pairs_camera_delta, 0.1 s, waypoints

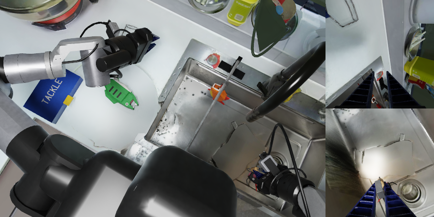R 343 224 1035, -35 -17 92, 79 -58 20, 17. L -26 -224 938, 50 -40 77, 45 -64 -62, 27. Camera 1203, 0 -19 -98

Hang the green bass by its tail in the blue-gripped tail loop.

R: position x=+0 y=-1 z=-1 rotation rx=+0.2 ry=+0.1 rz=+0.2 grip=-17 | L: position x=-19 y=-2 z=+15 rotation rx=-7.7 ry=+0.8 rz=-22.1 grip=+1
